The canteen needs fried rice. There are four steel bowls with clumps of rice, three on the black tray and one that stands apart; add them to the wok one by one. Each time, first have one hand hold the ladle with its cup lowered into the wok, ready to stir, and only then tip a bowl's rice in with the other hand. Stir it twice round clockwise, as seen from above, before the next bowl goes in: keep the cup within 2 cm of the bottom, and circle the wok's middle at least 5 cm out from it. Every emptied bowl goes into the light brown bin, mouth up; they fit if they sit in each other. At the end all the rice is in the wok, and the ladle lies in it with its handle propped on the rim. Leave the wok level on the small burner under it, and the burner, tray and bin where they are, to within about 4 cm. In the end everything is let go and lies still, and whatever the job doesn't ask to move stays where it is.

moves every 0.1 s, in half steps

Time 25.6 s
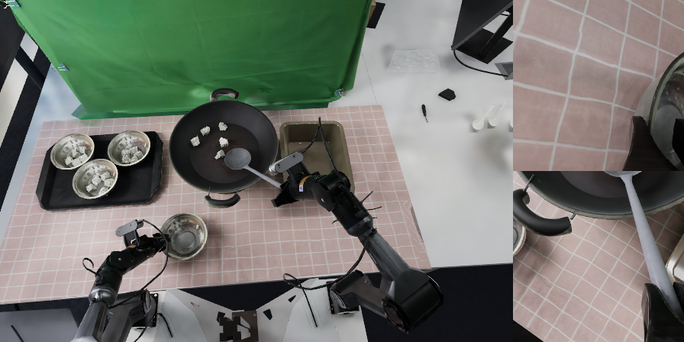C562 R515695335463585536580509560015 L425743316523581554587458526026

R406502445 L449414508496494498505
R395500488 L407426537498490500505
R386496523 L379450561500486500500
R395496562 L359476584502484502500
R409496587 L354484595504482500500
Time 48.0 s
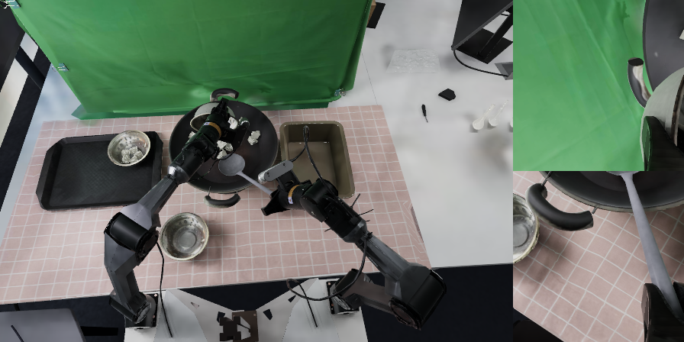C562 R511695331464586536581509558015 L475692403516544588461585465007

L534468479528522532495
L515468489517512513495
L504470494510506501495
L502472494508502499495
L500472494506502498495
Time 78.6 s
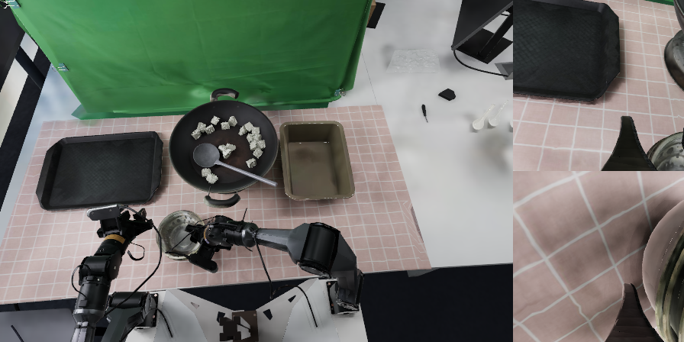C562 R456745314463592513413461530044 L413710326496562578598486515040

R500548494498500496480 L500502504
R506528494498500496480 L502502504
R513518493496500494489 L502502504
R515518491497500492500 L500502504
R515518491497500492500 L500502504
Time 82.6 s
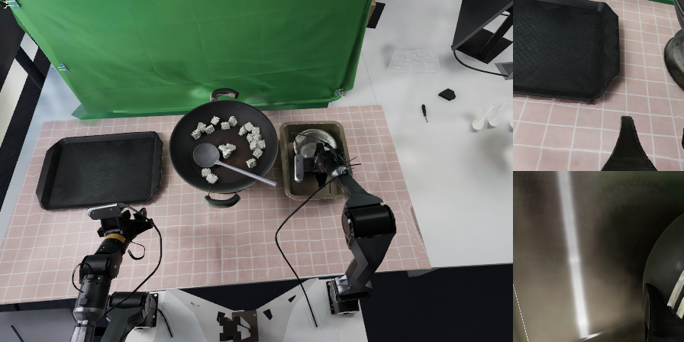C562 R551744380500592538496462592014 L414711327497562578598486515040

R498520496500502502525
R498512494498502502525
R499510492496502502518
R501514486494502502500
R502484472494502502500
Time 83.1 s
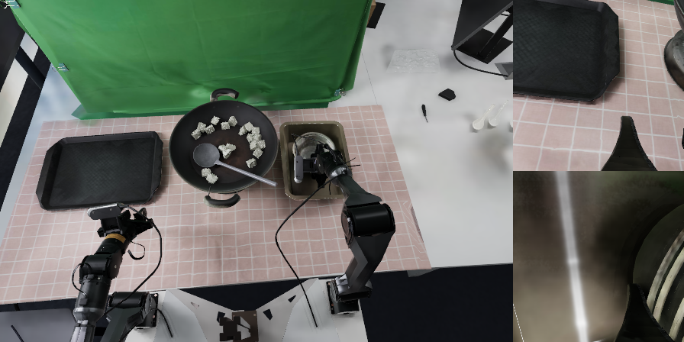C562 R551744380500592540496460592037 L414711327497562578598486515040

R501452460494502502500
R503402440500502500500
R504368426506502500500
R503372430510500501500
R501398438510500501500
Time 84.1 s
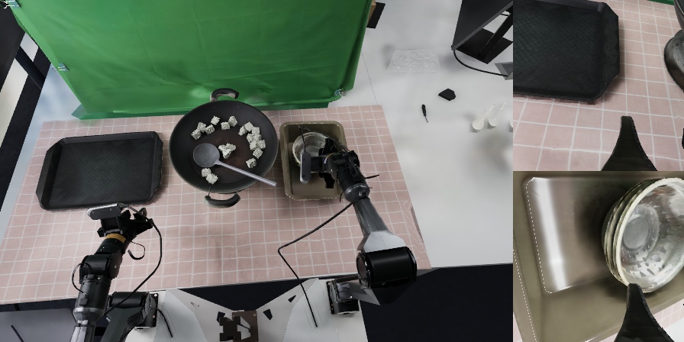C562 R551716370498587550498450587037 L414711327497562578598486515040

R499508486492502499500
R499508484494500500500
R501508486494500500500
R501508486494500500500
R501508486494500500500
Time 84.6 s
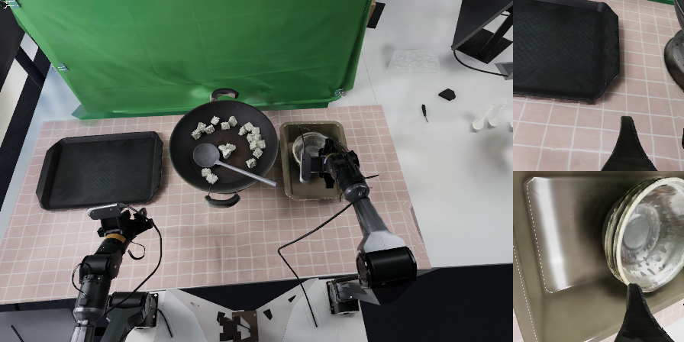C562 R551716369499587550498450587037 L414711327497562578598486515040

R499508486494500500500
R499508486494500500500
R501508486494500500500
R501508486494500500500
R501508486494500500500
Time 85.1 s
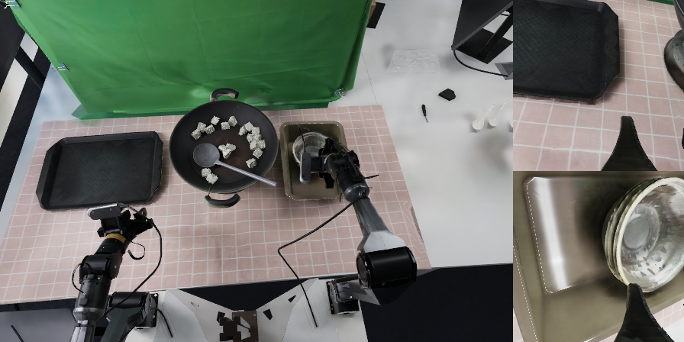C562 R551716369499587550498450587037 L414711327497562578598486515040

R501508486494500498500
R499508486494500498500
R501508486494500500500
R501508486494500500500
R501508486494500500500
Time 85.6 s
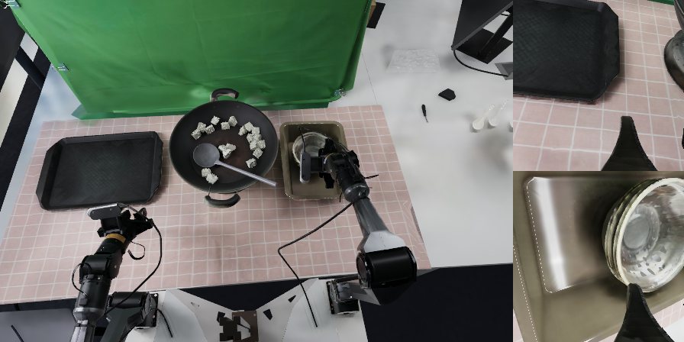C562 R551716369499587550497450587037 L414711327497562578598486515040

R501508486494500500500
R501508486494500500500
R499508486494500500500
R499508486494500500500
R501508486494502500500
R501508486494502500500
R501508486494500500500
R501508486494500500500
R501508486494500500500
R501508486494500500500
R501508486494502500500
R499508486494500500500
R501508486494500500500
R501508486494500500500
R501508486494500500500
done
